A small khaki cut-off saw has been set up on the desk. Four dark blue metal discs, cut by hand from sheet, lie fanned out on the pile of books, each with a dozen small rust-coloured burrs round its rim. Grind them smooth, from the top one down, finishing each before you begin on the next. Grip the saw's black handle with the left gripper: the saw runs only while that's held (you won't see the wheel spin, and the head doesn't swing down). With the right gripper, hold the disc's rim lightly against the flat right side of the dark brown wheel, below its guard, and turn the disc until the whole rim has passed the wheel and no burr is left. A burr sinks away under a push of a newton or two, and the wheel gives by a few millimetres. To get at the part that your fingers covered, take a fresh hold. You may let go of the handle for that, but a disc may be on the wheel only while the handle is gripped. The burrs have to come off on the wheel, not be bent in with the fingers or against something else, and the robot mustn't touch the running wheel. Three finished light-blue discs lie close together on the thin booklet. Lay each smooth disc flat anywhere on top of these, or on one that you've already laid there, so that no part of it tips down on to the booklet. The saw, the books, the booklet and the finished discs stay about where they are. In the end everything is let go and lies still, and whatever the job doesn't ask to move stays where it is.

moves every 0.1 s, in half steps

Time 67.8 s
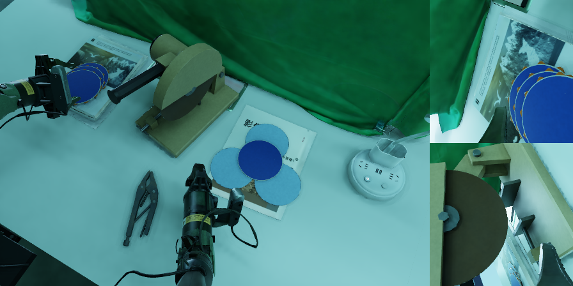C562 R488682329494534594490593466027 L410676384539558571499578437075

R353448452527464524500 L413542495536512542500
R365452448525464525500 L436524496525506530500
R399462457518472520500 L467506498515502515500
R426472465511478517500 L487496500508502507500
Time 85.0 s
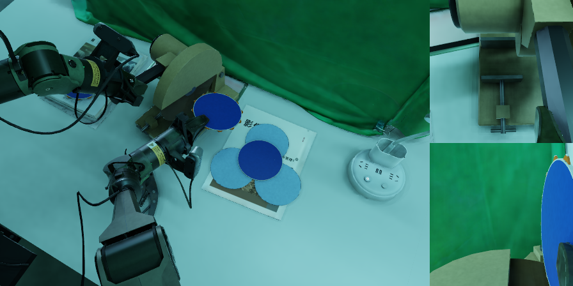C562 R496675359569518570488598487003 L461646359542576549576501435024

L506498503
L506498503
L506500503
L506500503
L506498503
L506498503
L505500504
L505500504
R493500504 L506500503
R483500507501498502498 L506498503
R477500512504498503498 L506498503
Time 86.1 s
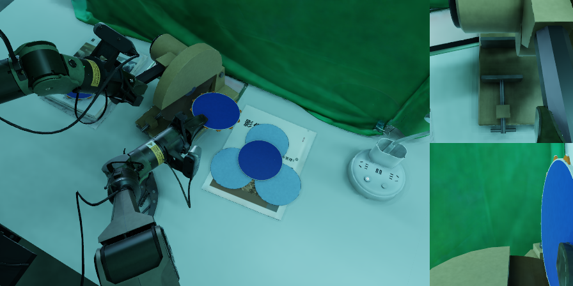C562 R495674360569519570487598487003 L461646359542576549576501435024

R476502515503500505498 L506498503
R483502511504498503498 L506500503
R487500509504494498498 L505500504
R490500507504480491498 L505498504
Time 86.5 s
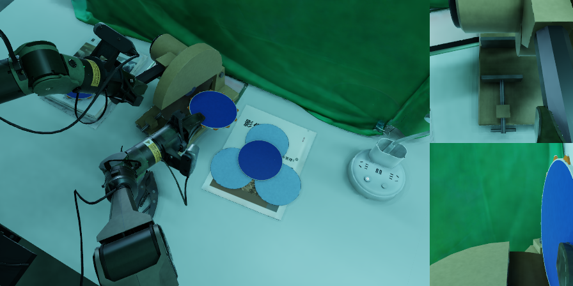C562 R494675361569519570485598488003 L461646359542577549576501435024

R494500506504470486498 L506500503
R500496504504456477498 L506500503
R503488505504446473498 L506500503
R505484504503438469498 L506500503
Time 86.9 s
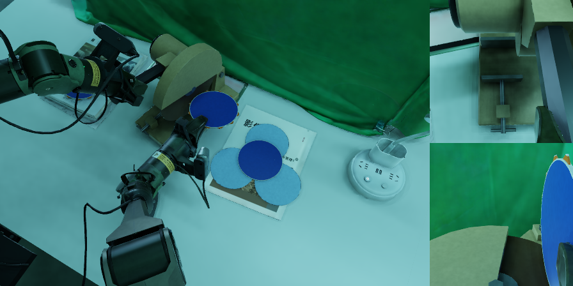C562 R496676360553511584502599486003 L461646359542577549576501435024

R503480501503436469498 L506498503
R504480498503438469498 L506498503
R503480496503438469498 L506498503
R499482494503440469498 L505500504
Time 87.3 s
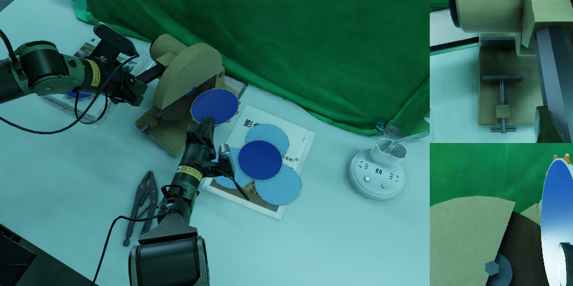C562 R498675359524505597524597489003 L461646359542577549576501435024

R498484492503442469498 L505498504
R496486489505444468498 L506500503
R496486489507444467498 L506500503
R495484487510446465498 L506500503
